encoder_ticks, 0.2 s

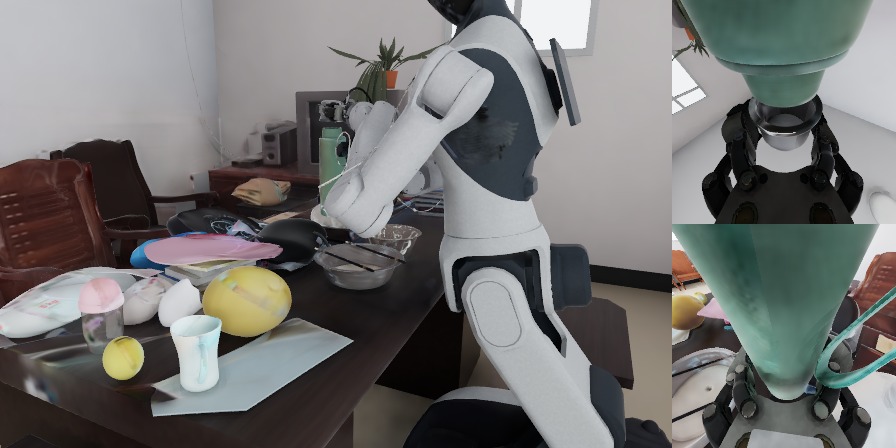R joints -71 -36 40 -115 -48 7 -7, 427 -70 205, 74 67 -7, 67 -74 -1, 89. L joints 50 -70 -33 -128 -109 -35 33, 426 -74 437, 82 -57 9, 57 82 0, 71. Camera -256 1226 493, 44 -86 -26, -89 -46 0
1237,1635,2508,744,1506,2132,1969,89,2612,1249,1669,597,810,1648,2425,71

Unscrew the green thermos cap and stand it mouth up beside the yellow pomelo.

1232,1641,2510,741,1507,2131,1966,48,2610,1269,1667,588,809,1664,2423,31
